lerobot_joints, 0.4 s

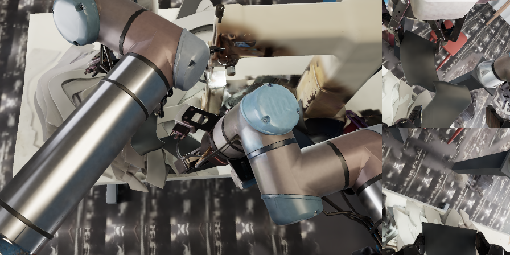R joints 106 -109 123 -111 -72 -7, 299 6 251, 5 33 -94, -43 86 28, 71. L joints 54 -83 87 -65 -105 -73, 368 120 300, -53 6 -84, -55 73 40, 88. Camera 77 29 1011, 37 -2 -93, -4 -100 0
{"right_j1.pos": 105.9, "right_j2.pos": -109.4, "right_j3.pos": 122.9, "right_j4.pos": -111.2, "right_j5.pos": -72.1, "right_j6.pos": -7.1, "right_grip.pos": 81, "left_j1.pos": 54.4, "left_j2.pos": -82.8, "left_j3.pos": 86.6, "left_j4.pos": -64.6, "left_j5.pos": -105.2, "left_j6.pos": -72.8, "left_grip.pos": 100}

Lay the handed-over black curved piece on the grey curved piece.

{"right_j1.pos": 105.9, "right_j2.pos": -109.4, "right_j3.pos": 122.9, "right_j4.pos": -111.2, "right_j5.pos": -72.1, "right_j6.pos": -7.1, "right_grip.pos": 64, "left_j1.pos": 53.6, "left_j2.pos": -82.7, "left_j3.pos": 86.8, "left_j4.pos": -64.6, "left_j5.pos": -105.5, "left_j6.pos": -73.5, "left_grip.pos": 100}
